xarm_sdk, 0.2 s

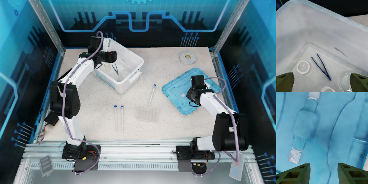R 310 -334 70, 44 -22 -87, -60 -80 -10, 31. L 525 181 195, 71 -20 -67, -20 -98 8, 66. Camera -169 0 953, 50 0 -87, 0 -100 0
right.set_servo_cartesian([309.5, -334.2, 70.0, -173.3, -28.4, -40.1])
right.set_gripper_position(279)
left.set_servo_cartesian([524.5, 181.4, 195.4, 173.4, -47.6, -6.6])
left.set_gripper_position(603)

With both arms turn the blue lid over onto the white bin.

right.set_servo_cartesian([279.4, -351.6, 83.2, -178.0, -23.1, -47.2])
right.set_gripper_position(272)
left.set_servo_cartesian([494.6, 176.4, 234.6, 169.3, -54.7, -14.8])
left.set_gripper_position(614)
